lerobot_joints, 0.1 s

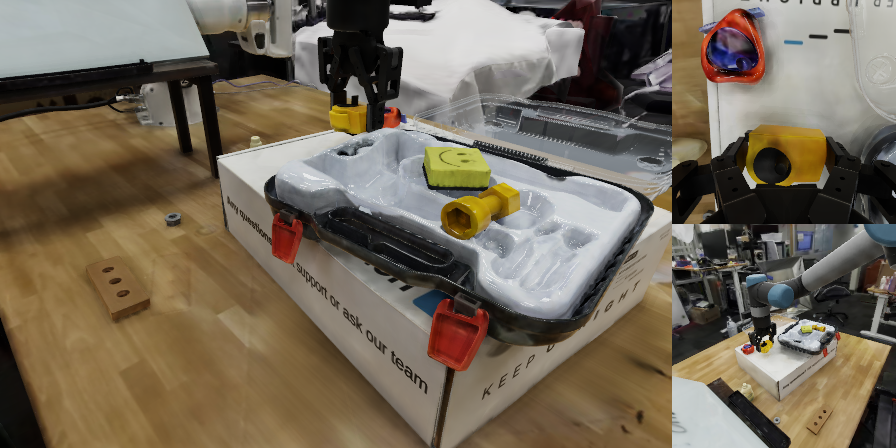R joints -195 -59 89 -120 -90 -2, 668 -36 157, -1 0 -100, -23 -97 0, 65. Camera 208 -388 331, 66 56 -51, 64 -77 -1
{"j1.pos": -194.6, "j2.pos": -59.0, "j3.pos": 89.5, "j4.pos": -120.2, "j5.pos": -90.0, "j6.pos": -1.6, "grip.pos": 76}

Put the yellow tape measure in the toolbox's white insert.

{"j1.pos": -200.1, "j2.pos": -64.0, "j3.pos": 88.3, "j4.pos": -114.0, "j5.pos": -90.0, "j6.pos": -9.5, "grip.pos": 29}
